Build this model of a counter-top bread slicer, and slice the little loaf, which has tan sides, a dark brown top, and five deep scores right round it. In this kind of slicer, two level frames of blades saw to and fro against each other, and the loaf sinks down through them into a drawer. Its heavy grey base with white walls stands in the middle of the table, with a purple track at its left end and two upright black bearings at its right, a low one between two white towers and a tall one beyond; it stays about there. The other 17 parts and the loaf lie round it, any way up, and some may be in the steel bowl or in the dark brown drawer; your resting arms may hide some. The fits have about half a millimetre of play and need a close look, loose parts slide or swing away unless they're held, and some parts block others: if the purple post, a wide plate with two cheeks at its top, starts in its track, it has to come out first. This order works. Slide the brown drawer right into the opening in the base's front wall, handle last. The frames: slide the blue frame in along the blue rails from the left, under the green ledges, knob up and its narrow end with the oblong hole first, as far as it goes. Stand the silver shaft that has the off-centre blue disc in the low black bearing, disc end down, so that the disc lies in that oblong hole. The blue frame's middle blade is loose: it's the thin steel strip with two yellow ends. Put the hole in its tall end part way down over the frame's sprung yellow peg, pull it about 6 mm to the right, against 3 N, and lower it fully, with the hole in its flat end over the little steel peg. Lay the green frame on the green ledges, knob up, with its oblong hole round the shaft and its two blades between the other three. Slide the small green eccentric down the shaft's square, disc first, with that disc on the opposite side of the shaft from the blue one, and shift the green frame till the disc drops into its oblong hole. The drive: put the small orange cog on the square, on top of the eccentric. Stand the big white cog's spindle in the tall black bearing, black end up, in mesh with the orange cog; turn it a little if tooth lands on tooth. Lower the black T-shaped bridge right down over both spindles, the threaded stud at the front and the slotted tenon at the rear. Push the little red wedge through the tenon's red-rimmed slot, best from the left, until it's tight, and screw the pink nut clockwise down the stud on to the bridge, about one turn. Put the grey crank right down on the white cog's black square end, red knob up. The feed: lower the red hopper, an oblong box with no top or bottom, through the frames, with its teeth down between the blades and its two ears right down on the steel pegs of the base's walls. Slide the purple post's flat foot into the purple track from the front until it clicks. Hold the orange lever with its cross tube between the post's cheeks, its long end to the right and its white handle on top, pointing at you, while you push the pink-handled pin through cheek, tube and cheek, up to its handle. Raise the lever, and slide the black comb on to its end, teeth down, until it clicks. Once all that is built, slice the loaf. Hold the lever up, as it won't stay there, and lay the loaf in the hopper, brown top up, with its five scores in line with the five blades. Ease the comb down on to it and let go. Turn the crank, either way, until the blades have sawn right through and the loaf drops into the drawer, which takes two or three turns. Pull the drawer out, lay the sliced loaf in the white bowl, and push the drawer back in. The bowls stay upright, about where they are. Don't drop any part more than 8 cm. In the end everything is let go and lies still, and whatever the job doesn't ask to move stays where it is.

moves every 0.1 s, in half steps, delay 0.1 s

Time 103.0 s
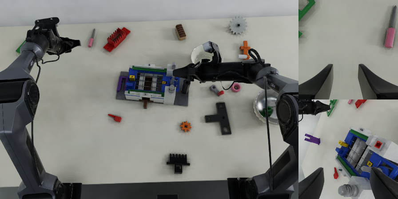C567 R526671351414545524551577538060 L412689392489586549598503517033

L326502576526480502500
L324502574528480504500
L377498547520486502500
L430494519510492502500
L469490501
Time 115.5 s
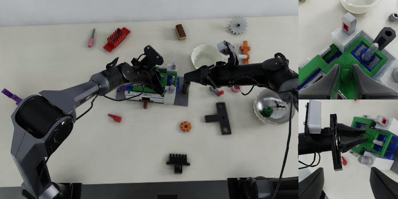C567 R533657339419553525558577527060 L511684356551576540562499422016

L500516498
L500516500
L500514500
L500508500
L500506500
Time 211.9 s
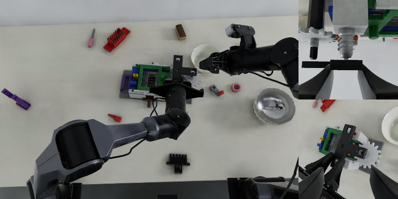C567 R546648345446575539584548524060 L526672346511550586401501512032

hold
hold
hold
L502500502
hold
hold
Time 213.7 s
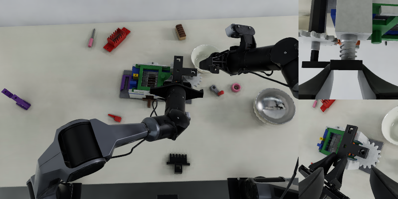C567 R546648345446575539584548524060 L527674346512549586401505512032

L498548498497502505490
L498552498497502505490
L498556498495502505490
L498556498494502507490
L498556498494502507490
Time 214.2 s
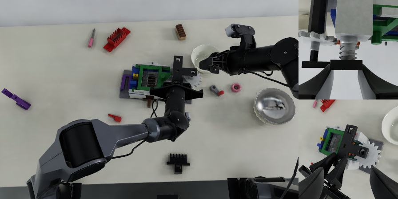C567 R546648345446575539584548524060 L526674346512547587401505511032

L498554500494502509490
L498554500494502509490
L498554500494504509490
L498554498494504509490
L498556498494504509490
L498554500494502509490
L498554500494502509490
L498554500492502507490
L498554498492504507490
L498554498492504507490
L496554499494502509490
L500500500500500500490
hold
L502508498
L502508498
L502494498
L502478498
L502480498
L500484500
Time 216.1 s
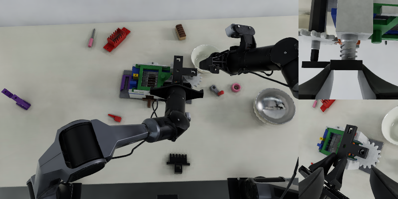C567 R546648345446575539584548524060 L527673346512548587401505511032

L500494500
hold
hold
L496500499497500503490
L494502499494500509490
L496502499494500507490
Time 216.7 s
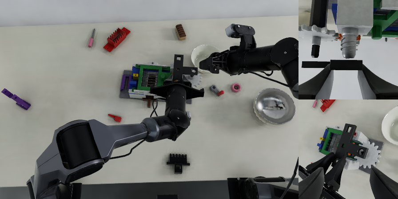C567 R546648345446575539584548524060 L527672346512548587401504512032

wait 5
L500498500
hold
hold
L500504500
L500512500
L500516500
L500522500
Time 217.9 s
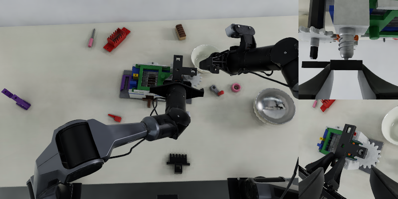C567 R546648345446575539584548524060 L526672346511550586401503511032

L498526500
L498532500
L497538497499502506490
L497540497498502508490
L496540499499502506490
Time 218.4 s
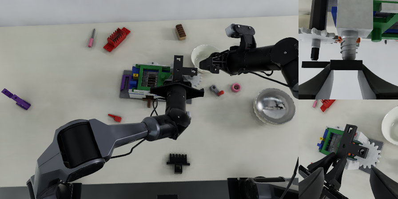C567 R546648345446575539584548524060 L527673346512550586401505511032

L496540499501502506490
L497542497499502506490
L497546497499502506490
L497550497498502508490
L497554497496502507490
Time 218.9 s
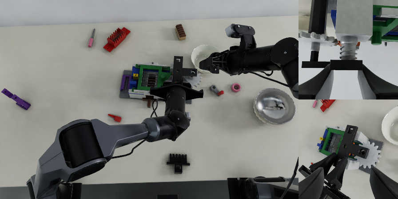C567 R546648345446575539584548524060 L527674346512548587401505511032

L497554497496502507490
L498552498496502509490
L498552498494504509490
L498552498494504509490
L497554497494504509490
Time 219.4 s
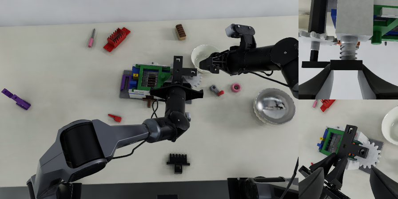C567 R546648345446575539584548524060 L526674346512547587401506511032

L496552499494502509490
L497552497494502509490
L498554498494504509490
L498552498494504509490
L497552497494504509490
L497554497494504509490
L498554498494504509490
L498552498494504509490
L500500500500500500490
hold
L500506500
L500506500
L500492500
L500476500
L500476500
L500480500
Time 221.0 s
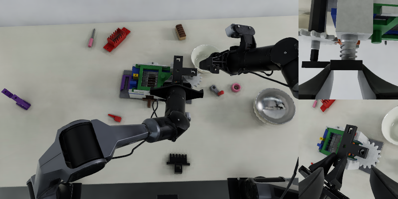C567 R546648345446575539584548524060 L527673346512547587401505511032

L500490500
L498496500
hold
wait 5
L497502497497500505490
L495504497494500509490
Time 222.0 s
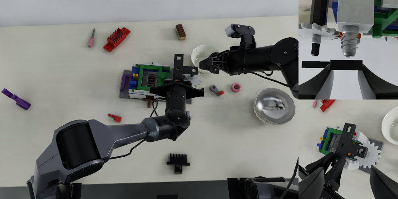C567 R546648345446575539584548524060 L527671346512548587401505511032

L497502497494500509490
hold
hold
hold
hold
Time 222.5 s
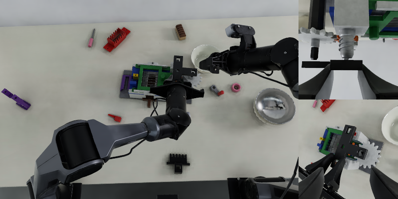C567 R546648345446575539584548524060 L526672346511551585401502511032

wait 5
L500502502
L499502504500502500490
hold
hold
L502508498
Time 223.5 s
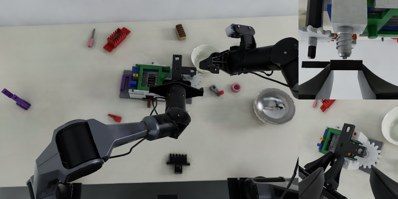C567 R546648345446575539584548524060 L526671347510550586401502510032

L505514497
L503518497
L503524497
L503530497
L503534497
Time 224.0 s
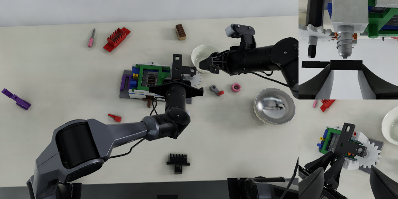C567 R546648345446575539584548524060 L526671347511549586401503511032

L501538496
L501542496
L501542496
L501540496
L501542496
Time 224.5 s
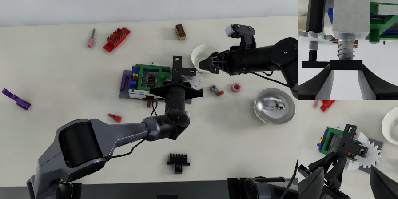C567 R546648345446575539584548524060 L526673347511549586401504511032

L501548496
L498552498497502505490
L498556498497502505490
L498554498495502505490
L498552498495502505490
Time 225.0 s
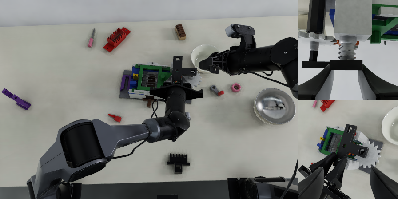C567 R546648345446575539584548524060 L526674347511547588401505510032

L498554498494504507490
L498554498494504507490
L498554498492504508490
L498554498492504508490
L498554498492504508490
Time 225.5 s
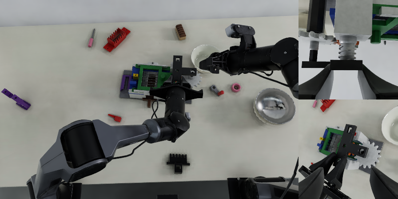C567 R546648345446575539584548524060 L526674347512546588401505510032

L498554498492504508490
L498554498492504508490
L498554498492504508490
L498554498492504508490
L498554498492504508490
L498554498492504508490
L500500500500500500490
hold
L500506500
L500508500
L500492500
L500478500
L500480500
L500486500
L500494500
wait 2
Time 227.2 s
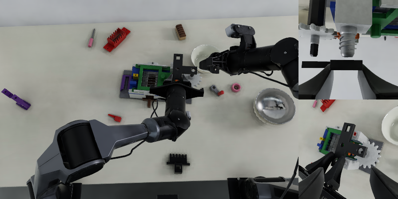C567 R546648345446575539584548524060 L526671347512546588401505511032

L498498498498500502490
L498498498495500503490
L498500498495502505490
L499504496492504507490
L501506496495504505490
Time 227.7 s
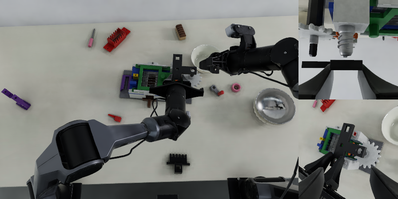C567 R546648345446575539584548524060 L526671346510548587401503510032

L505506497
L505502497
L504502499
L504502499
L504502499
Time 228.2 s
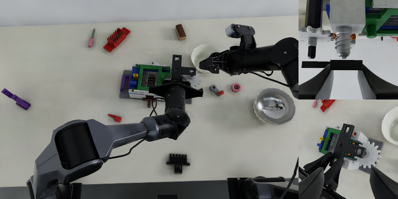C567 R546648345446575539584548524060 L525671346510550586401501511032

L504502499
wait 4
L502504500
L502508498
L502512498
L502514498
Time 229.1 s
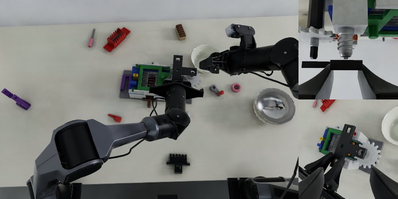C567 R546648345446575539584548524060 L526671346511550586401502512032

L502518498
L502520498
L502524498
L500526498
L500524498
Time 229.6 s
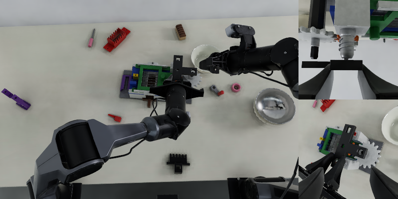C567 R546648345446575539584548524060 L526672346511550586401504511032

L498522498
L498520498
L498520498
L498520498
L498520498
L498516498
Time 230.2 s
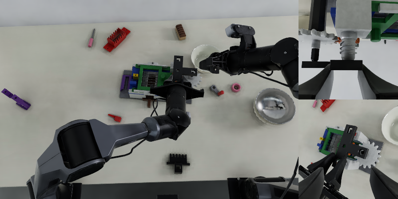C567 R546648345446575539584548524060 L526673346511550586401503511032

L498510498
L498504500
hold
hold
hold
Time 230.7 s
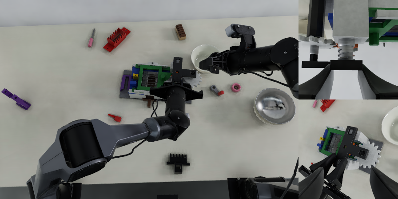C567 R546648345446575539584548524060 L526675346511550586401502512032

L500506500
L500512500
L500516500
L500518500
L500518500
L500518500
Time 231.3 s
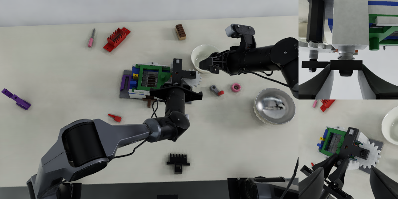C567 R546648345446575539584548524060 L526677346511550586401502512032

L500518500
L500520500
L500518500
L500518498
L500510498
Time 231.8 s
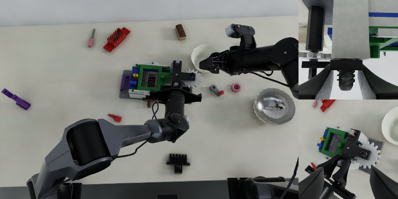C567 R546648345446575539584548524060 L526680346511550586401502512032

L500508500
L500508500
L498508500
L500508500
L500508500
L500506500
L500506498
L500506498
L500506500
L498506500
L498504500
L500504500
L500504500
L500504498
L500504498
L500504500
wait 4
L500498500500500500516
L500492502500500500516
L500494502500500500514
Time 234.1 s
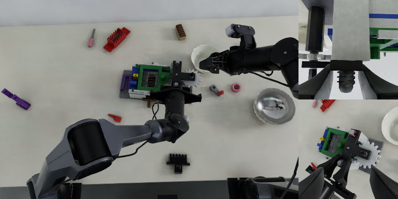C567 R546648345446575538584548524060 L526681346511550586401501512039

L498490502
L495484493
L495480485
L491470465
L487458448
L487460456
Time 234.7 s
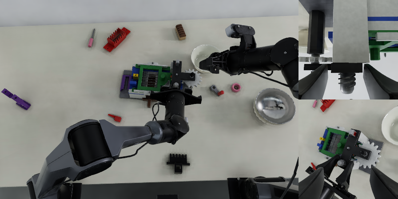C567 R546648345446575538584548524060 L526682344511551586401499513047

L493458476501496494500
L463462473490472481500
L434470457476448470500
L408486451467428466500
L391500456464418468500
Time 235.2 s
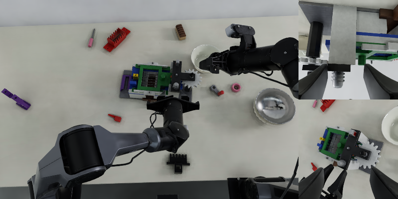C567 R546648345446575538584548524060 L521682336503559581400507498047

L387510465463414471489
L390512470463412471489
L391512472465412472494
L398510471465412472500
L402510470467412474500
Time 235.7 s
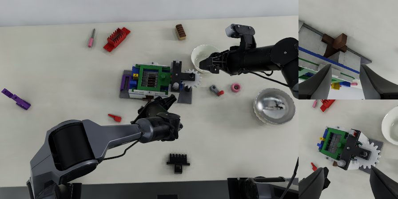C567 R546648345446575538584548524060 L499690329474580554420513442037

L403514468464412476500
L403516466464412476500
L405516465466412476500
L438502474479440483500
L471488483490468490500
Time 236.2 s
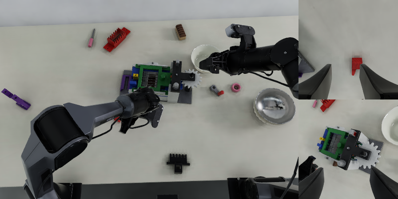C567 R546648345446575538584548524060 L479698324465593513469501405037

L495478493499490494500
L501474496503496497500
L500474498
L500474498
L500478498
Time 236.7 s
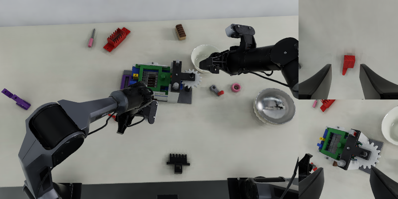C567 R546648345446575538584548524060 L477697323466594508476500403037

L498486498
L500494498
hold
hold
hold
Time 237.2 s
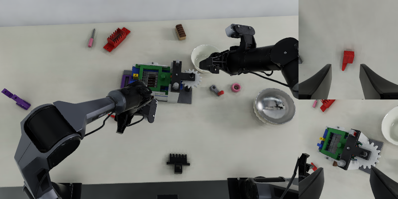C567 R546648345446575538584548524060 L476695323467594508478501403037

L497510497494506480500
L493518496486514460500
L493526496483520445500
L493528503485522439500
L501540504491514457500
L505552507499508477500
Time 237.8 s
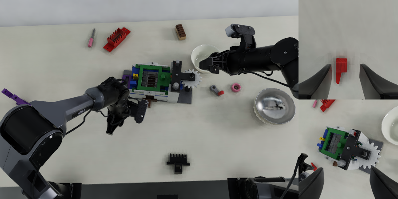C567 R546648345446575538584548524060 L474699321494600499470497405037

L505548507502502490500
L503544505
L501530504
L499518504
L499514504
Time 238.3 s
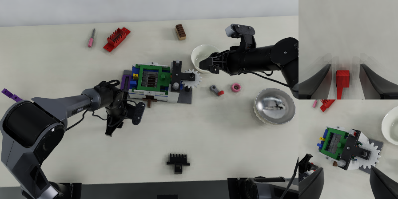C567 R546648345446575538584548524060 L475705321501600499468499405037

L498512502
L498512502
L498512502
L498510502
L498506502
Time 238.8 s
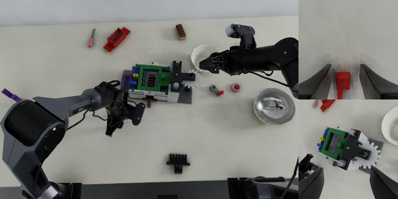C567 R546648345446575538584548524060 L475706321501600499468499405037

hold
hold
hold
hold
L500500500500500500464
L500500500500500500464
